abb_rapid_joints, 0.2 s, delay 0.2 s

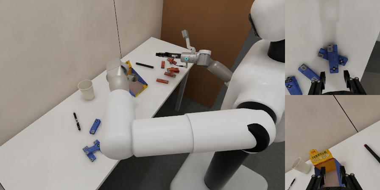R joints -1 4 -3 -120 46 31 -13, 519 -162 200, 95 26 -18, 10 -79 -60, 31. L joints -91 43 98 -85 -16 60 -68, 455 221 79, 1 1 -100, -95 -31 -1, 40. Camera 64 535 750, 44 -51 -74, -77 -64 -1
T_ROB_R: MoveAbsJ [-0.6,3.8,-2.5,-119.7,45.8,31.0,-12.8], vmax, fine, tool0;
T_ROB_R: g_MoveTo 30.7;
T_ROB_L: MoveAbsJ [-91.5,43.1,98.0,-85.3,-16.4,60.4,-68.2], vmax, fine, tool0;
T_ROB_L: g_MoveTo 40.1;

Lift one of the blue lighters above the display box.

T_ROB_R: MoveAbsJ [1.7,1.4,-1.0,-123.1,59.1,34.2,-25.1], vmax, fine, tool0;
T_ROB_R: g_MoveTo 30.1;
T_ROB_L: MoveAbsJ [-94.9,42.7,102.9,-85.3,-23.2,59.6,-63.7], vmax, fine, tool0;
T_ROB_L: g_MoveTo 39.9;
